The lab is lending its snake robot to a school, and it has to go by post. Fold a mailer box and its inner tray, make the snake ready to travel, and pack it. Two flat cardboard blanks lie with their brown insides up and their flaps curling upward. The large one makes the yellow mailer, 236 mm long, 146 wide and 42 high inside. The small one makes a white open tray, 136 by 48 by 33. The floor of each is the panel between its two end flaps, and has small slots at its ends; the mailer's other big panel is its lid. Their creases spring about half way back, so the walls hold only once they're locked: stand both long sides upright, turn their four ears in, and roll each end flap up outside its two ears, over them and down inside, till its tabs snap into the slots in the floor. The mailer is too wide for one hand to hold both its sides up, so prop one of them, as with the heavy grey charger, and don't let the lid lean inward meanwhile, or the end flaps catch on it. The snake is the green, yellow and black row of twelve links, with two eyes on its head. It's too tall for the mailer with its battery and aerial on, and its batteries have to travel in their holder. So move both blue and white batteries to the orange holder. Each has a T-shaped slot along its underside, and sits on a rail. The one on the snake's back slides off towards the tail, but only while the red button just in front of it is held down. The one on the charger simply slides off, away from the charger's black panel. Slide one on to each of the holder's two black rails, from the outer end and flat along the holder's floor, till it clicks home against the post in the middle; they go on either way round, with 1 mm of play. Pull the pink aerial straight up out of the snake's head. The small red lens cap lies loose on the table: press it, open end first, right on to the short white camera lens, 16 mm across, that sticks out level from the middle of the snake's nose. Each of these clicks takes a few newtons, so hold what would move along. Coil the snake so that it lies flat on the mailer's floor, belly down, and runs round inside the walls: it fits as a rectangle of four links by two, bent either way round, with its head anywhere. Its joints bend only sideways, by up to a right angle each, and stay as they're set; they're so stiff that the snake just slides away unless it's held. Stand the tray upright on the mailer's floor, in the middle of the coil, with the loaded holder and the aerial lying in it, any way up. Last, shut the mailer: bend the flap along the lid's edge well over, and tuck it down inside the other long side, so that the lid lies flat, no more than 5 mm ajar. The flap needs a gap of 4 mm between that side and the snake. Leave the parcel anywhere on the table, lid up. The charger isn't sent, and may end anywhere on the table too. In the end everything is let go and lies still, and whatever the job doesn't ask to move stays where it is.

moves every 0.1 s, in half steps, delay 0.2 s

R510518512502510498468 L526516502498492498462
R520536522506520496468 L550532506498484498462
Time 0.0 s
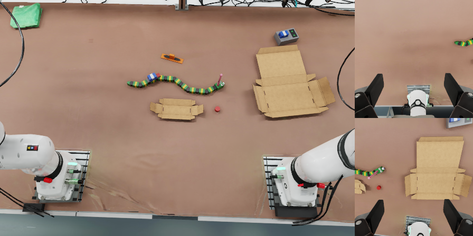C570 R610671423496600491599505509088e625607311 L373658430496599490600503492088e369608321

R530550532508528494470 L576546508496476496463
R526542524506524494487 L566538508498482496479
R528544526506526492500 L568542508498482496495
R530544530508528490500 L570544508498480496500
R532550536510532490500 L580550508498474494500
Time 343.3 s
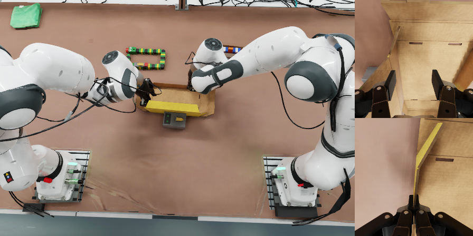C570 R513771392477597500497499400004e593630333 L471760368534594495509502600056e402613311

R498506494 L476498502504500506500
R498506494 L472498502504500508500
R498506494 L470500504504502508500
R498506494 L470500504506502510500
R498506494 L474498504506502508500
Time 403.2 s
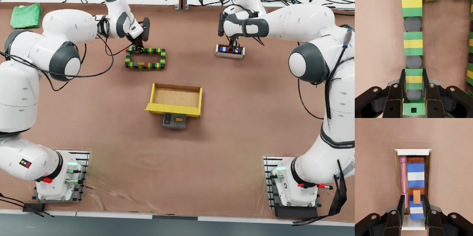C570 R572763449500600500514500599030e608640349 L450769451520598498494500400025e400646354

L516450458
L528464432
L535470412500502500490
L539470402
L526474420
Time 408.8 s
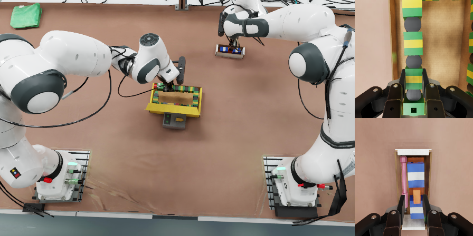C570 R572763449500600500514500599030e608640349 L493756384520598497489499401025e408622324

L504540508
L506540506
L508540506
L508538504
L508536504
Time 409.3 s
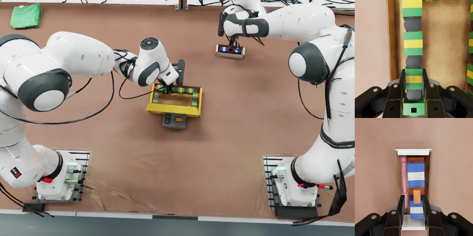C570 R572763449500600500514500599030e608640349 L492763384520598498489500401025e410625326

L508532504
L508520506
L508516506
L508514504
L508516504
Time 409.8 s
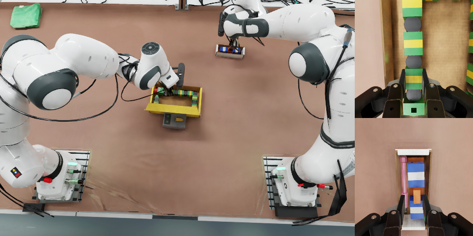C570 R572763449500600500514500599030e608640349 L492769384520598498489500401025e412628328

L508518502
L508520504
L508514504
L508508504
L508504502
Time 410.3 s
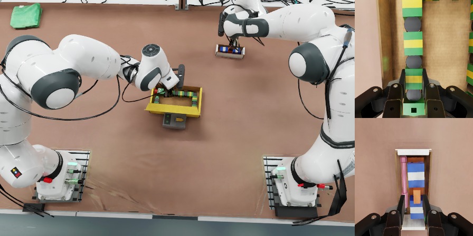C570 R572763449500600500514500599030e608640349 L492772384520598498489500401025e413629329

L506504502
L506504502
L504504500
hold
hold
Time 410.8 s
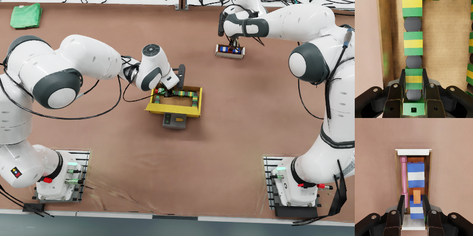C570 R572763449500600500514500599030e608640349 L493772385521598497488500401025e414630330

hold
hold
R500500500500500500540 L500502498500500500514
R500500500500500500540 L500502498500500500507
R500500500500500500540 L500502498500500500507
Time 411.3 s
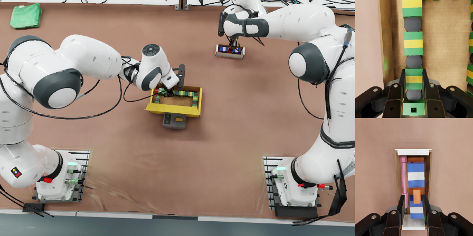C570 R572763449500600500514500599031e608640349 L493772385521598497488500401025e414630330

R500500500500500500533
R502516500500500498520 L496480500
R502530500500500498506 L496456502
R502544502 L494434502
R500554506 L490416498
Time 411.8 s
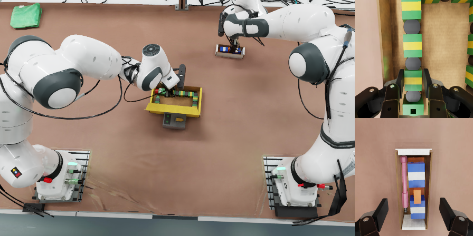C570 R572763449500600500514501599078e608640349 L494772385522598497488500401032e414630330

R500548508 L480418494
R500536510 L472424494
R500522512 L440436494498498510500
R498512514 L412444495500496514500
R498508514 L406456493500496514500
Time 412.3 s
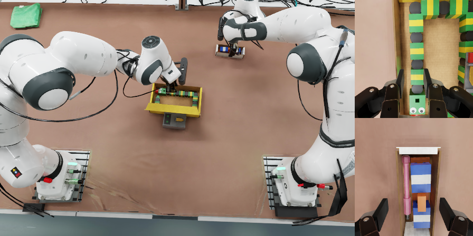C570 R573769447500600499514501599078e607642350 L496761386524597497487500401032e411625327

R498508514 L394456493502498516500
R500508512 L386456491502500518500
R500508510 L376454491502500518500
R500506508 L396460491502498516500
R502502506 L392460489502498516500
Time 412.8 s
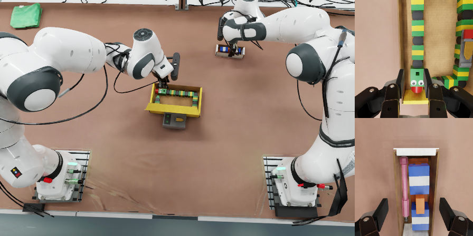C570 R572770448500600499514501599078e607643351 L483754388518598497488499401032e405619323

L388462489502500518500
L378462491504498518500
R502498498 L396468489502498516500
R502498496 L396470489502498516500
R502498496 L398472487502498516500
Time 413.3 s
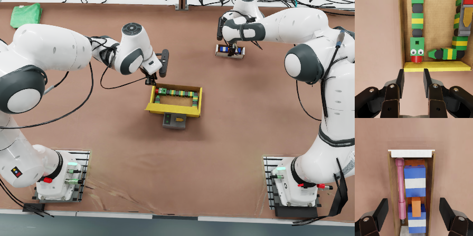C570 R572771449500600500514500599078e607645351 L469749390511599498488500401032e398614319

R502498496 L400474489502498514500
R504498496 L408476489502496514500
R502498496 L416478486502498512500
R502498496 L426480484502498512500
R502498496 L436482484502498510500
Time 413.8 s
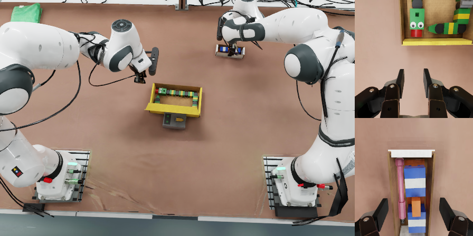C570 R572771449500600500514500599078e607645351 L458747391507600499488499401032e394611317

R502498496 L442484484502498510500
R502498496 L444486484502498510500
R502498496 L446486484502498510500
R502498496 L446484484502498510500
R502498496 L446484486502498510500
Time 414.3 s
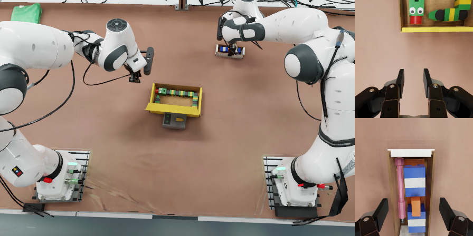C570 R572771449500600500514500599078e607645351 L452747391504600499488500401032e391610316

R500498496 L452484484502496508500
L458484484502496508500
L462484484502496506500
L466484484502498506500
L466486484502498506500
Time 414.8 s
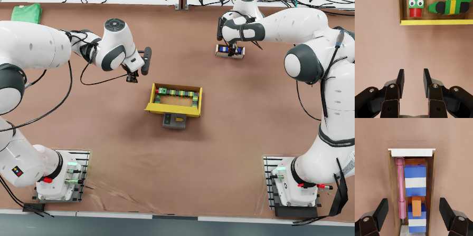C570 R572771449501600500514500599078e607645351 L449747392503600499488500401032e390609315

L466486484502498506500
L472486484502498506500
L480488488
L492492492
hold
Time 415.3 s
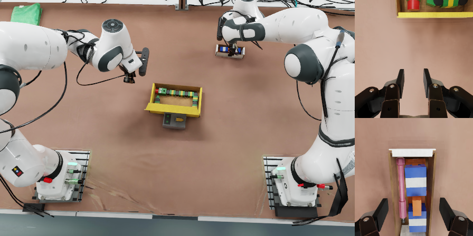C570 R572771449501600500514500599078e607644351 L446745390501600500489500401032e389608314

L504504502
L504506504
L506506504
L506506504
L504506504
L504506504
L502506506
